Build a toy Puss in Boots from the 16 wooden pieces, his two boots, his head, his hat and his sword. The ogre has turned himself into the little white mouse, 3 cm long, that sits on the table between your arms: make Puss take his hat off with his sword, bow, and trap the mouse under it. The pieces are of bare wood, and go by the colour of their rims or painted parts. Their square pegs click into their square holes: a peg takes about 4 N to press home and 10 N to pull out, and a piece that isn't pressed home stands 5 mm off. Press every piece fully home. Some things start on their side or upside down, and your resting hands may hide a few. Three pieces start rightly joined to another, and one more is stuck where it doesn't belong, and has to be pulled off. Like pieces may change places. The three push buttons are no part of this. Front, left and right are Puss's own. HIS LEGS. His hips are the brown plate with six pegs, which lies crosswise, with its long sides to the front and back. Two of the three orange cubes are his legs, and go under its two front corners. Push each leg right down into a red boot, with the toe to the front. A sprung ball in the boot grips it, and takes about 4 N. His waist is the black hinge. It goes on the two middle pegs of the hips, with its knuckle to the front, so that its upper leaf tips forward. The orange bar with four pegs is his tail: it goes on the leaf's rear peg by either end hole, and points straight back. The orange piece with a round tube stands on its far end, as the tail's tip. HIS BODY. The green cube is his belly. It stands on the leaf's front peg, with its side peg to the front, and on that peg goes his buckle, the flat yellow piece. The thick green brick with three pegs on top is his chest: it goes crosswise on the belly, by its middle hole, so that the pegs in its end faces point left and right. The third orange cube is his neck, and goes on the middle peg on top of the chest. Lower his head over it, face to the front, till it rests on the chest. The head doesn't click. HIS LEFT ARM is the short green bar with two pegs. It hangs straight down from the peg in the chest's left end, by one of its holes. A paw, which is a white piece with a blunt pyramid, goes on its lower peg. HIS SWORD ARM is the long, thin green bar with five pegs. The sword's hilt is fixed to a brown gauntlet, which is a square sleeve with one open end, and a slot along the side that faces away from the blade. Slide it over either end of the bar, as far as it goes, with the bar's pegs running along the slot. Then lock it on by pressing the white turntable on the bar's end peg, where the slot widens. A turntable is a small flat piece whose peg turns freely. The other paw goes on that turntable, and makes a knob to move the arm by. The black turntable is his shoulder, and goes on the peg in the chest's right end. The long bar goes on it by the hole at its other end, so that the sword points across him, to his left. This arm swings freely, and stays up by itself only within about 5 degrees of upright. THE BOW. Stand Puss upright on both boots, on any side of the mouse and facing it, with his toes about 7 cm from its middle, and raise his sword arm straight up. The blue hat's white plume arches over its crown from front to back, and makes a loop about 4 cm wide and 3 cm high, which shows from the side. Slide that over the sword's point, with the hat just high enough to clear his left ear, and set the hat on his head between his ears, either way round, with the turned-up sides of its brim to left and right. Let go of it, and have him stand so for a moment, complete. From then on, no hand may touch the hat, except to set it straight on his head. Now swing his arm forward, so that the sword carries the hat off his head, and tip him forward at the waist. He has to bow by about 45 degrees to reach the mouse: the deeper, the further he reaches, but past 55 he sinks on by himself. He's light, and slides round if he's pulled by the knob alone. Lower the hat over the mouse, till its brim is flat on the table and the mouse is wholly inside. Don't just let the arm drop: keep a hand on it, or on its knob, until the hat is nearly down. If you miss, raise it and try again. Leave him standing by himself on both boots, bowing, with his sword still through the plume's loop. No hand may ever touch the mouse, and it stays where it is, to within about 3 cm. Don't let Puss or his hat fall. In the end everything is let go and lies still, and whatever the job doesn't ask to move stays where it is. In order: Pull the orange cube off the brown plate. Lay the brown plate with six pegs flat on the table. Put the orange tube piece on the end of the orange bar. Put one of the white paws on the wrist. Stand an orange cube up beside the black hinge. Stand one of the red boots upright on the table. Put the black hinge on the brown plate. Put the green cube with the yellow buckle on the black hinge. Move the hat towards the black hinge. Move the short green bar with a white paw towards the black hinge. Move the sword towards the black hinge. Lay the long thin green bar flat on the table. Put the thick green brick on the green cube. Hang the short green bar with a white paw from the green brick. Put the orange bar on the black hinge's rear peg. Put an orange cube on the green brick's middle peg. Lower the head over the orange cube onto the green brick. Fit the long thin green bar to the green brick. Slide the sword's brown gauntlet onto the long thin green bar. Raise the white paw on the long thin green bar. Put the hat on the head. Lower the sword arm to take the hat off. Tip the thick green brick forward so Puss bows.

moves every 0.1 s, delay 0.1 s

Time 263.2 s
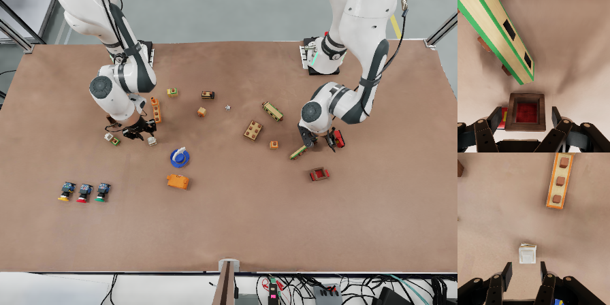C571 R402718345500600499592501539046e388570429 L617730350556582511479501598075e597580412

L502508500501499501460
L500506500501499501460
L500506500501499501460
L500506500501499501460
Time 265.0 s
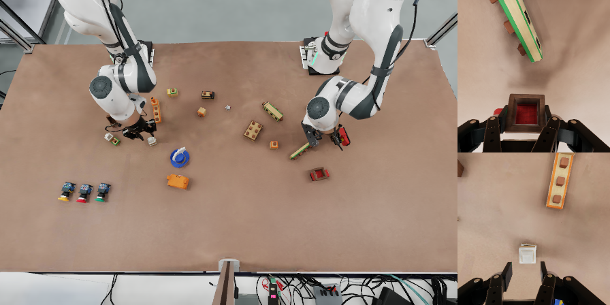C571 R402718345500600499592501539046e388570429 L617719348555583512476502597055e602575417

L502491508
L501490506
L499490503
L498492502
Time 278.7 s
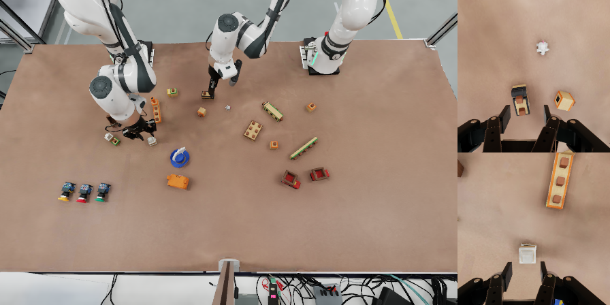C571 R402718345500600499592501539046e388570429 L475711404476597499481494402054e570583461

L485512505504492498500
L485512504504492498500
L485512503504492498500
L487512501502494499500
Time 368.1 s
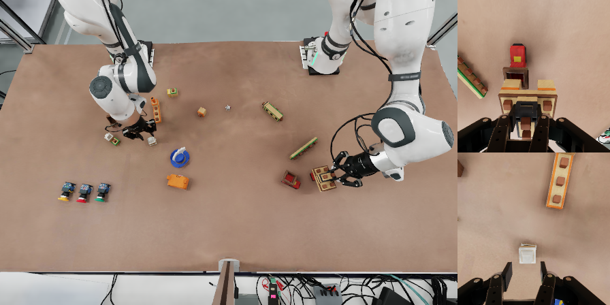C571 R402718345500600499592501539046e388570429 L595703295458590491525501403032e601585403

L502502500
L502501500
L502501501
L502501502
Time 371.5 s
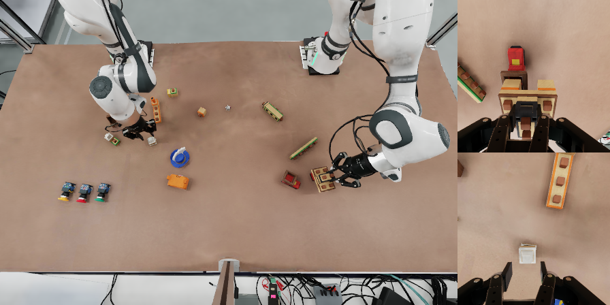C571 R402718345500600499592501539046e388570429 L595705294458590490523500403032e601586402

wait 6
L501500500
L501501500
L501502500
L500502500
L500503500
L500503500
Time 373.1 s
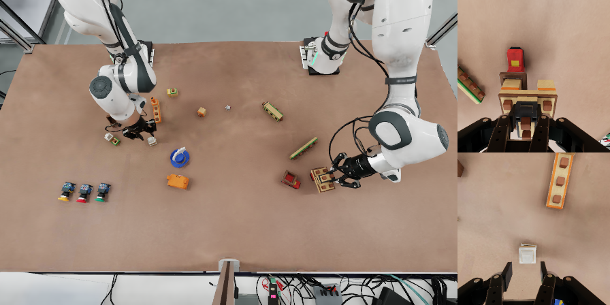C571 R402718345500600499592501539046e388570429 L596706294458590490524501403032e600587402

hold
hold
L499506500
L499510500
L499514500
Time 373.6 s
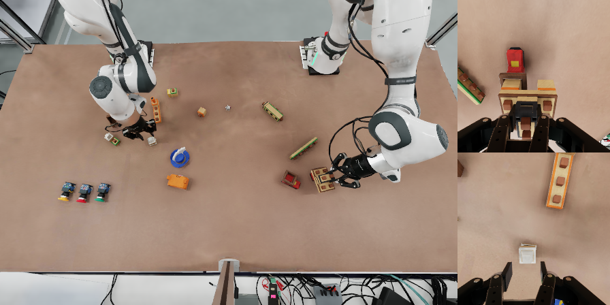C571 R402718345500600499592501539046e388570429 L596707294457590490524501403032e600587401

L499517499
L499514499
L498512499
L499512500
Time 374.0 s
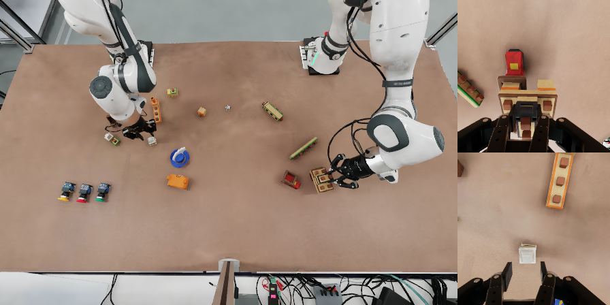C571 R402718345500600499592501539046e388570429 L595710294457590491523501403032e600589400

L500512501
L500513503
L501515504
L501514504
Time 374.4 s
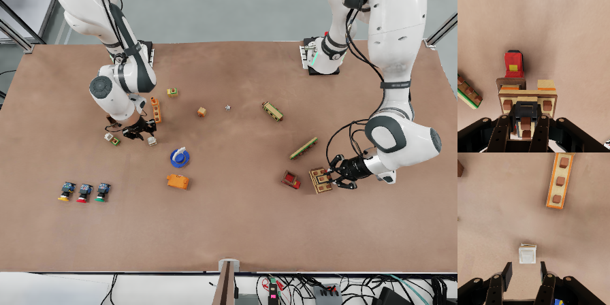C571 R402718345500600499592501539046e388570429 L595711294456590490523501403032e600589400

L501514504
L501514504
L501514504
L501514504
L501514504
L501508503
L501503501
L501499501
L501495500
L501496500
L501496500
L501497501
L501498501
L501498501
L502498501
L502498501
L502498501
L501498501
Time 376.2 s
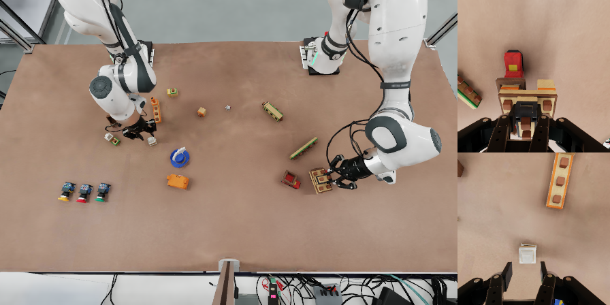C571 R402718345500600499592501539046e388570429 L595711294456589490524500403032e600589400

L501498501
L500498502
L500498502
L500498503
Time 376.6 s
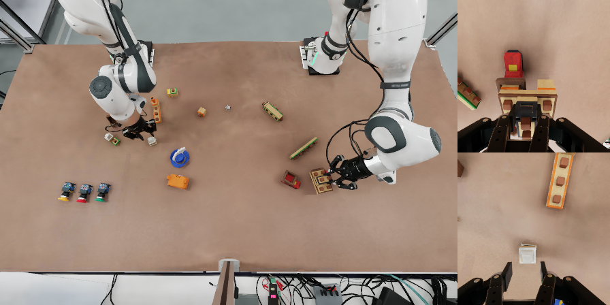C571 R402718345500600499592501539046e388570429 L595711294457590490523500403032e600589400

L500498503
L500498503
L500498503
L500498502
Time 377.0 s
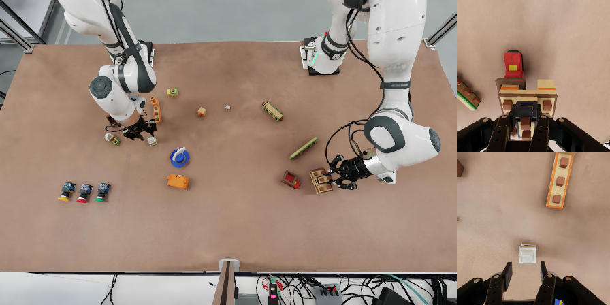C571 R402718345500600499592501539046e388570429 L595711294458590490523500403032e600589400

L500500501500500502490
L500502500500500504490
L499505501500500504490
L499509502500500504490
L499513504499500505490
L500517506498500506490
L499516506497500505490
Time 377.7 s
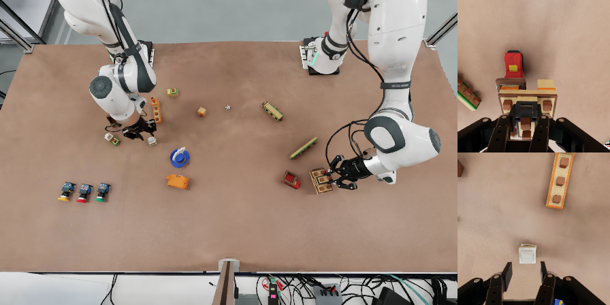C571 R402718345500600499592501539046e388570429 L595712294457590490524501403032e600589400

L499514505497501502490
L498513505498501500490
L498513504499501498490
L498514503501501499490
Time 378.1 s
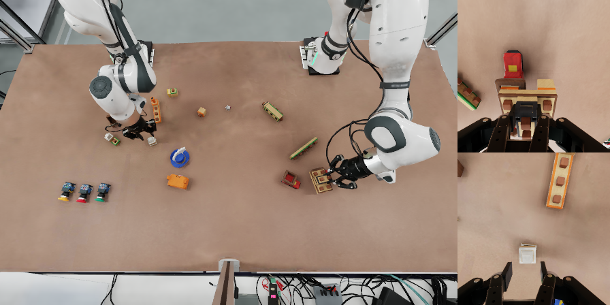C571 R402718345500600499592501539046e388570429 L595712294456589489524500403032e601589399

L498514503502501499490
L498514502503501500490
L499515502504501501490
L500515502503501503490
L500515503502501504490
L500514503501501504490
L500514503499501503490
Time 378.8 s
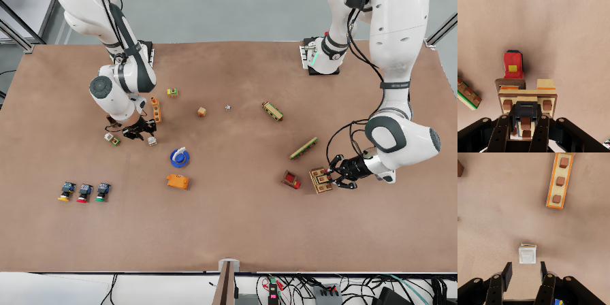C571 R402718345500600499592501539046e388570429 L595712294456589490524501403032e601589399

L500514503499501502490
L499514503500501500490
L499507500
L499501498
L499497498
L500493498
L500493497
L499493497
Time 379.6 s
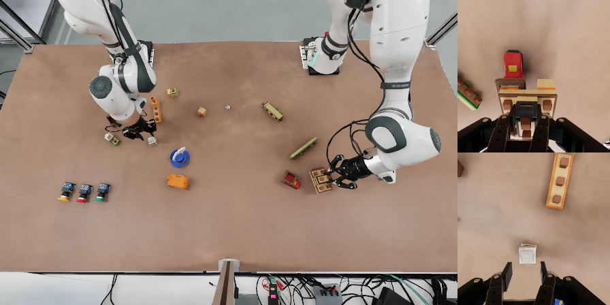C571 R402718345500600499592501539046e388570429 L596711294456589490524501403032e601589399

L499496498
L499498498
L499498499
L499498499
L499498499
L499498499
L499498499
L499498499
L499498499
hold
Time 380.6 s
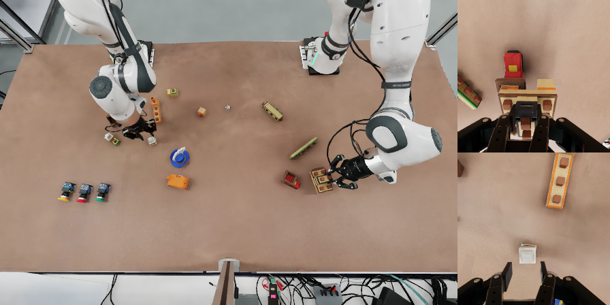C571 R402718345500600499592501539046e388570429 L595711294456589490524501403032e601589400

hold
hold
hold
hold
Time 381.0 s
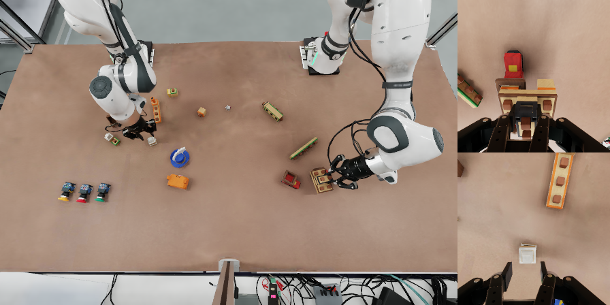C571 R402718345500600499592501539046e388570429 L595710294456589490523501403032e601589400

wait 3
L493486502499507499490
L486471504499514498490
L475463508499520497490
L468459510498523497490
L464463513498525498490
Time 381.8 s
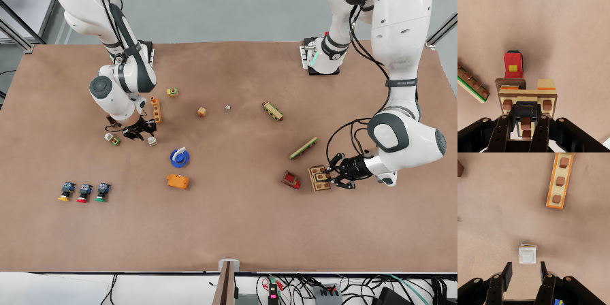C571 R402718345500600499592501539046e388570429 L589702295457590497509501400032e600587402

L463470515498525498490
L463478516498526499490
L465484514498525499490
L475490510498519499490
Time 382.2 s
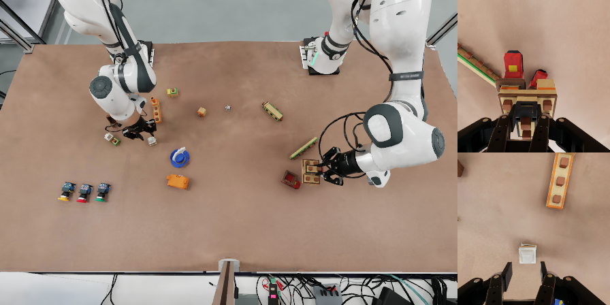C571 R402718345500600499592501539046e388570429 L577694300458591507485500401032e599585405

L478493508498518500490
L482495507499517500490
L483497507499516500490
L486498504499514500490
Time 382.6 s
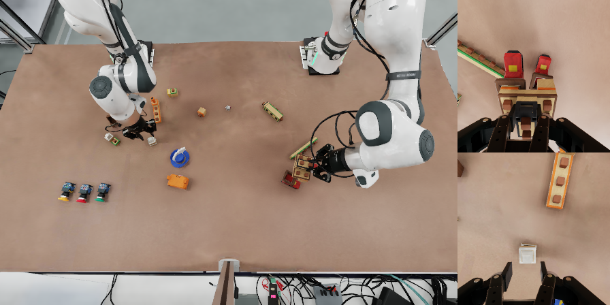C571 R402718345500600499592501539046e388570429 L570692303460591513471500404032e598585405

L488502502499513500490
L491506501499512500490
L493509500499512500490
L494511499499512500490
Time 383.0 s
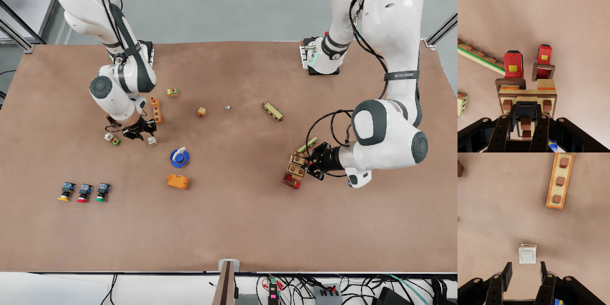C571 R402718345500600499592501539046e388570429 L566691305460590516462500407032e597585405

L494512498499512500490
L495511497499511500490
L497509496499509500490
L500507495499506500490
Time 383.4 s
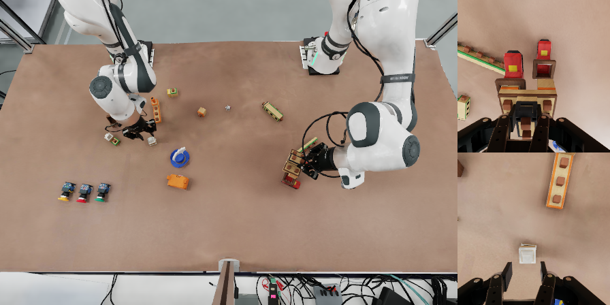C571 R402718345500600499592501539046e388570429 L563693306461590519455500411032e596587404

L502506495499505500490
L503505495499504500490
L503505495499504500490
L503505495499504500490
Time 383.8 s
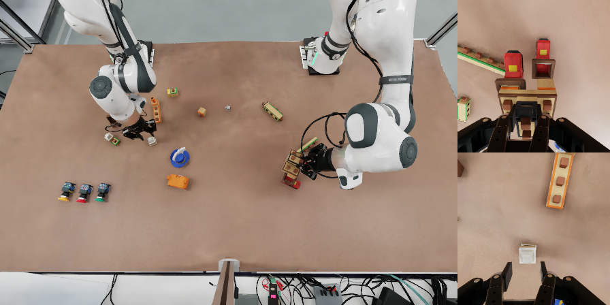C571 R402718345500600499592501539046e388570429 L563693305462590519454499411032e596588403

L502504495500503500490
L501504497
L500502498
hold
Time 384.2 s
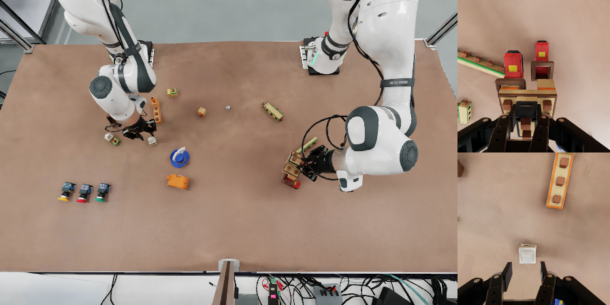C571 R402718345500600499592501539046e388570429 L564694304462590520452499412032e597588402

hold
hold
hold
hold
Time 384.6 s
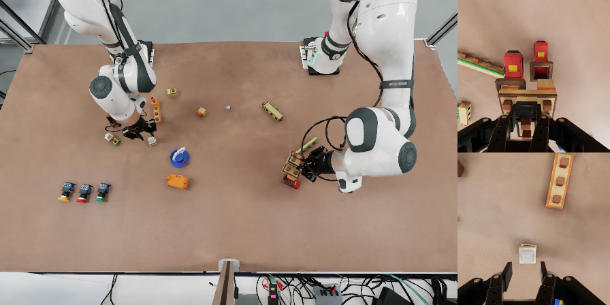C571 R402718345500600499592501539046e388570429 L564694304462590520451500413032e597589401

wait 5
L503506502501499503490
L506511502501499505490
L507514502502499506490
L504516502501499506490
L498516501501499506490
L493514500500498505490
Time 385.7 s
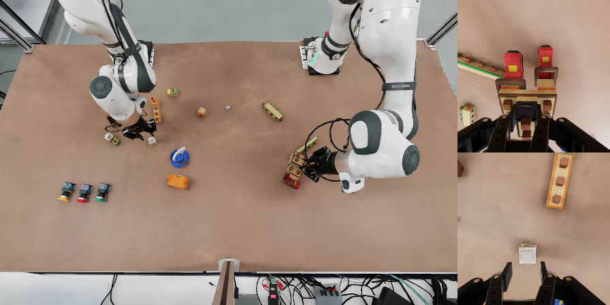C571 R402718345500600499592501539046e388570429 L568698305461590522451501413032e597590400

L491513499500498505490
L491511498499498504490
L492511497499498504490
L493509496498498504490
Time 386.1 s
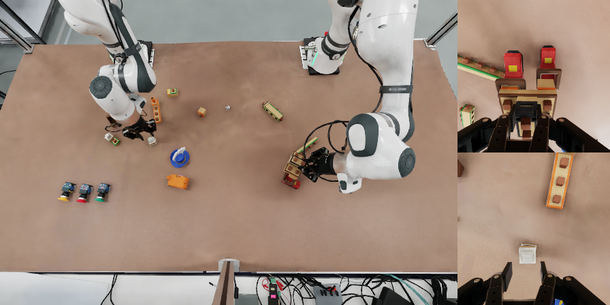C571 R402718345500600499592501539046e388570429 L567700306461589524451502413032e597591399

L493508495498498504490
L493507495498498504490
L493506495498498505490
L493505495498498505490
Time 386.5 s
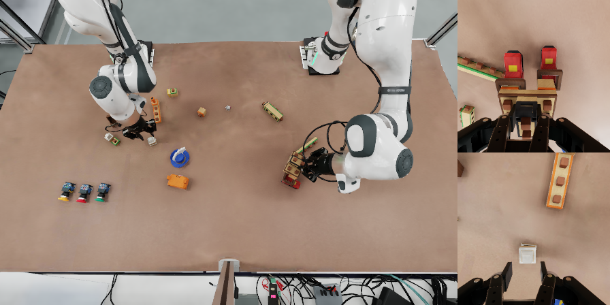C571 R402718345500600499592501539046e388570429 L567701306461589524451502413032e597591399

L494505495498498504490
L496505496498498503490
L498503498
hold
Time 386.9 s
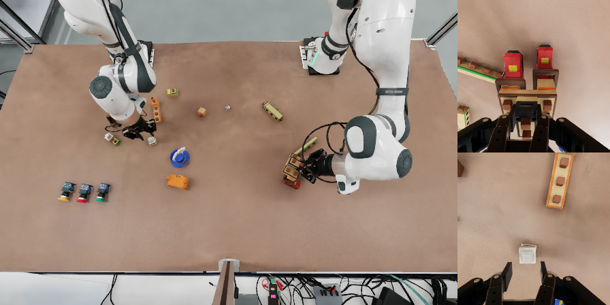C571 R402718345500600499592501539046e388570429 L566703305458588521452499412032e597592399

hold
L499498501
L499498501
L500498501
L500498501
L500498501
L500498501
L500498501
L500498501
L500501501
L500503501
L499504501
L499504501
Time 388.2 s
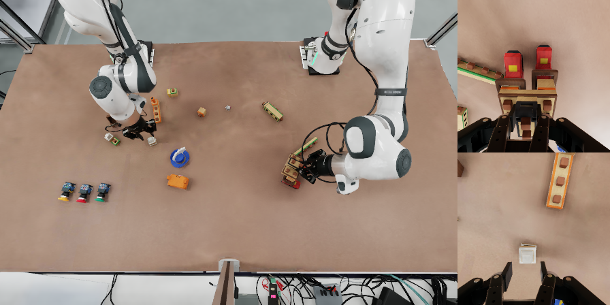C571 R402718345500600499592501539046e388570429 L566703305458588521453498412032e597592399

L499503500
L500502500
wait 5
L500503500
L500505500
L500505500
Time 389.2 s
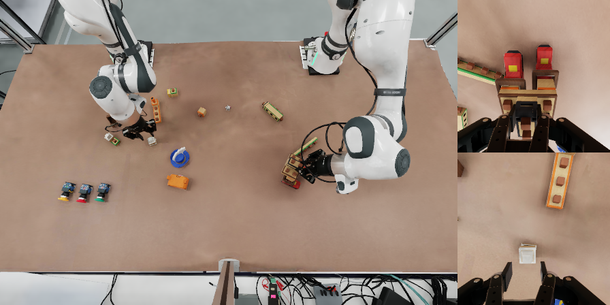C571 R402718345500600499592501539046e388570429 L565704305457588521453498412032e597592399

L500505499
L500505499
L500505498
L500506498
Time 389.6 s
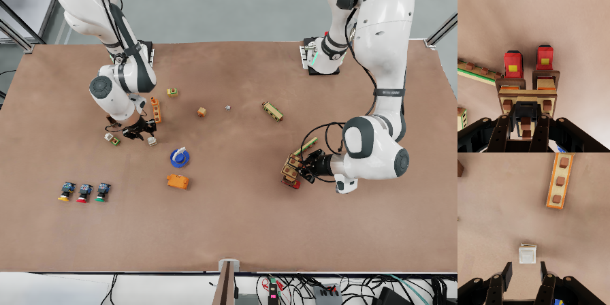C571 R402718345500600499592501539046e388570429 L565705305457588521453498412032e597592399

L500506498
L500506498
L500506498
L500505498
L500504498
L500503498
L500502498
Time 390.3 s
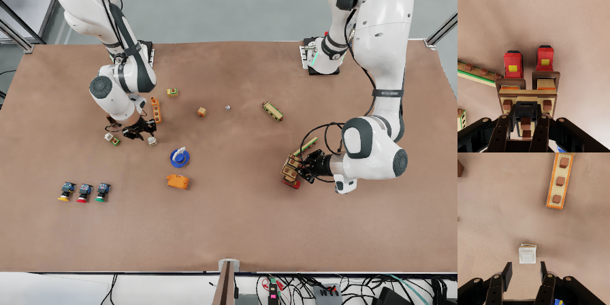C571 R402718345500600499592501539046e388570429 L565706305457588521453498412032e597592398

L500502498
L500502498
L500502498
L500502499
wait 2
L500498499
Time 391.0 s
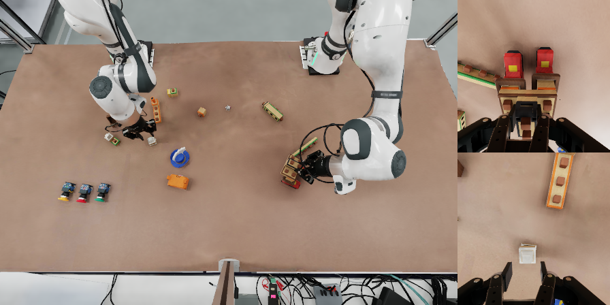C571 R402718345500600499592501539046e388570429 L565707305458588521453498412032e596593398

L499496499
L500496500
L500496501
L500503501
L500509501
L500512501
L499515501
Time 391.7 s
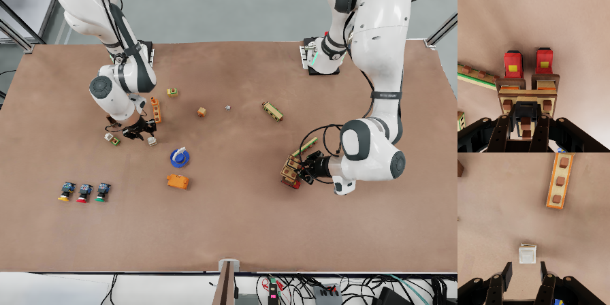C571 R402718345500600499592501539046e388570429 L565708305458588521453498412032e596594397

L499514501
L499513501
L500514501
L500514501
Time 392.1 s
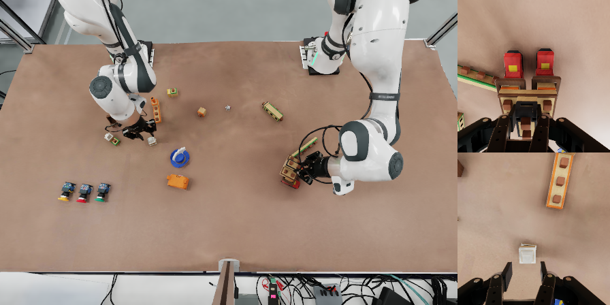C571 R402718345500600499592501539046e388570429 L565710305457588522452499412032e596595397

L501515502
L502515502
L502514502
L502514502
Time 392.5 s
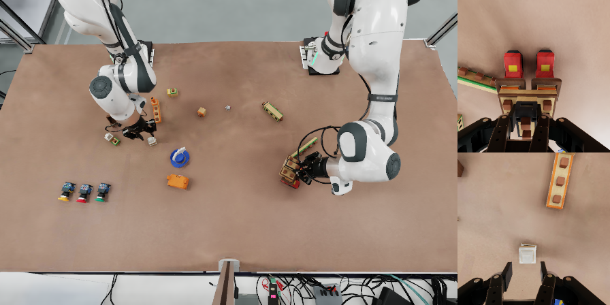C571 R402718345500600499592501539046e388570429 L565711305457588522452498412032e596595396

L502514503
L502514503
L502514503
L502514503
L502509501
L502504500
L502500499
L502496499
L502496499
L502496499
L502497499
L502498499
L502498499
L502498499
L502498499
L502498499
L502498499
L502498500
L501498502
L501498502
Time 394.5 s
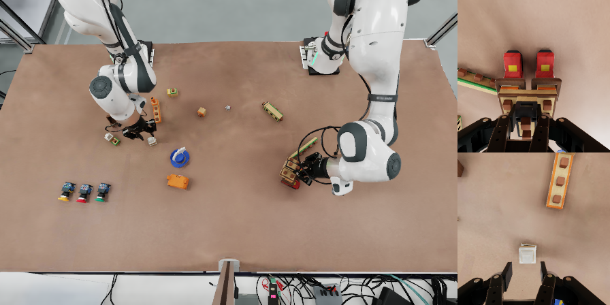C571 R402718345500600499592501539046e388570429 L565711304457588521453498412032e596595396

L501498502
L501498502
L501498502
L501498502
L501498502
L500498502
L500498502
L499498502
L499498502
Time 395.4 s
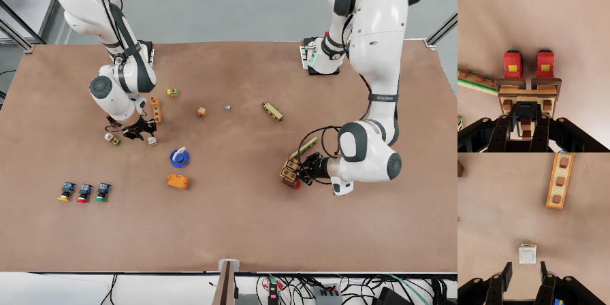C571 R402718345500600499592501539046e388570429 L565711304458588521452498412032e596595396

L499498502
L500499501502500502490
L501501500502501504490
L501504501502501504490
L501507501501501503490
L500511501501501504490
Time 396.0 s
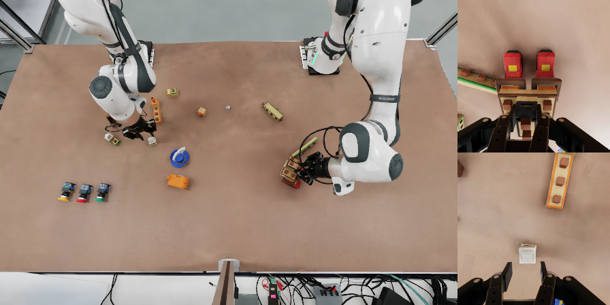C571 R402718345500600499592501539046e388570429 L566711305456587522453499412032e597595396

L500516502500501505490
L500516502499501504490
L500516503498501503490
L499516502498501501490
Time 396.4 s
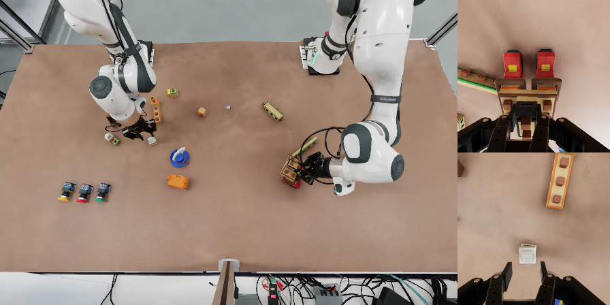C571 R402718345500600499592501539046e388570429 L566711305455586522452498412032e598595395

L498515502498500499490
L497515502499500498490
L497514501500500497490
L497514501501500498490
L498514500503500498490
L498514500503500499490
L499514500504500501490
L500514500502500502490
L500515500501500503490
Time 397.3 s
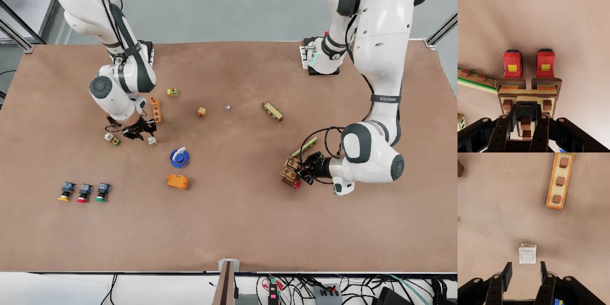C571 R402718345500600499592501539046e388570429 L566711306455586523452498412032e598595396

L499515499500500501490
L499515499500500500490
L498508497
L498502496
L498498495
L499494495
L499494495
L499496496
